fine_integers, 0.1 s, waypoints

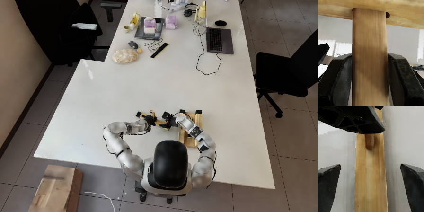R 348 41 54, 25 69 -67, 94 -35 -1, 52. L 371 92 59, 69 -37 -62, 35 92 -17, 26. Camera -146 40 1057, 52 3 -86, 9 -100 3
34828,4101,5395,-20669,-14270,-9072,5232,37090,9223,5853,3163,22504,-3793,2590

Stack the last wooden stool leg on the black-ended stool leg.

34938,4463,3072,-20740,-14226,-9063,5234,36854,9600,5259,3137,22602,-3715,0
